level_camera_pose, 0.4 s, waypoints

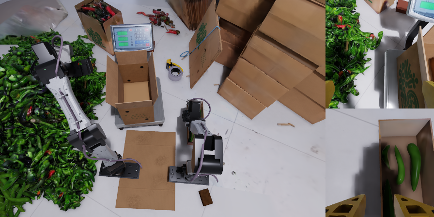R 179 939 443, 6 81 58, 100 -2 -7, 28. L -370 618 516, 1 71 70, 98 -15 14, 94. Camera 1073, 2 89 46, 100 -2 0
R545735361506581558600498493028 L407654379501571570598485514094

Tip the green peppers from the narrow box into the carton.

R545741358504583555600500494028 L407651378501568574598485512094
